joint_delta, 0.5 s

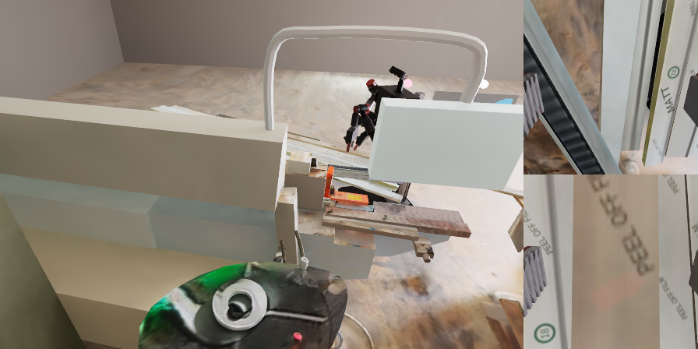R joints 142 -125 -142 -72 3 134 107, 241 -11 207, 25 -27 -93, -75 -67 -1, 70. L joints -143 -93 142 -100 -51 128 -34, 398 183 317, 0 0 -100, -66 -75 0, 70. Camera 1347 2086 1412, -13 -83 -55, -99 16 0

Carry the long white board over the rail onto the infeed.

R516558585545456406411501
